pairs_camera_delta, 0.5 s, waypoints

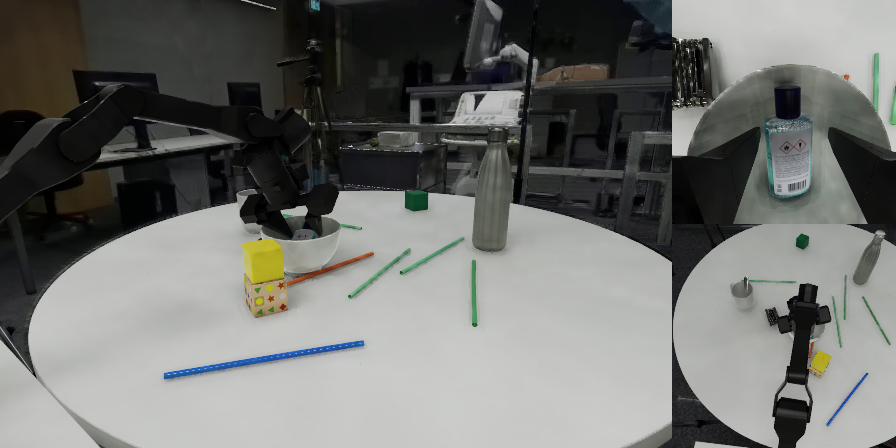R -63 15 814, 36 71 60, 90 -9 -42, 62. Camera 313, -3 -96 -28

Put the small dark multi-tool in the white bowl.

position x=-16 y=-82 z=-40 rotation rx=+2.9 ry=+0.6 rz=-2.3 grip=+1
